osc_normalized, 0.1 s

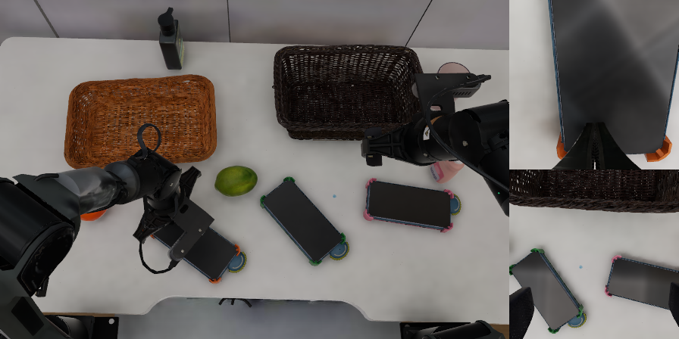R 296 -227 237, 31 13 -94, 12 -99 -9, 99. L 231 152 29, -3 2 -100, -82 58 3, 0. Camera 3 1 907, 35 0 -94, 2 -100 1

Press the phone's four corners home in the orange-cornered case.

[0.000, 0.000, 0.000, 0.000, 0.000, 0.000, -1.00, 0.001, -0.012, 0.075, 0.000, 0.000, 0.000, 1.00]
